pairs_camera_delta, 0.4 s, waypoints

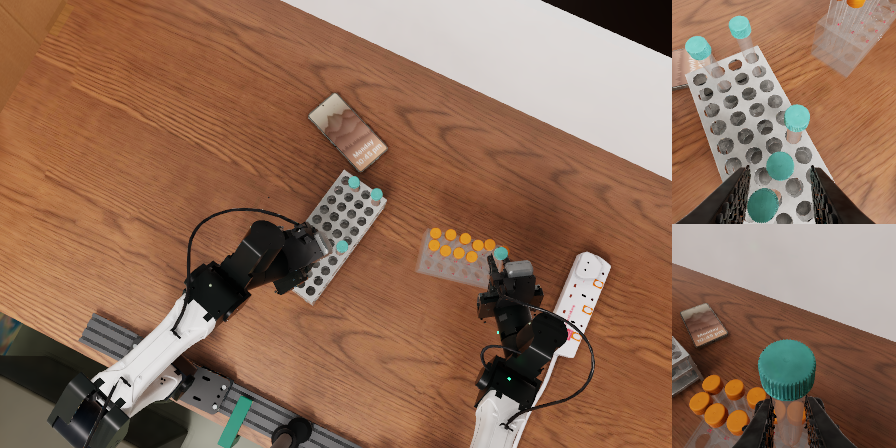R 275 61 1271, -12 -86 49, 99 -14 0, 14. L -41 44 1303, 64 -21 74, 45 88 -15, 32. Camera 1470, 0 -18 -98

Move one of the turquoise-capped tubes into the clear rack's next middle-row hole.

R: position x=+5 y=+3 z=+43 rotation rx=-1.6 ry=-0.8 rz=+2.0 grip=-5 | L: position x=-18 y=+0 z=+24 rotation rx=-1.2 ry=-1.5 rz=-6.9 grip=-1
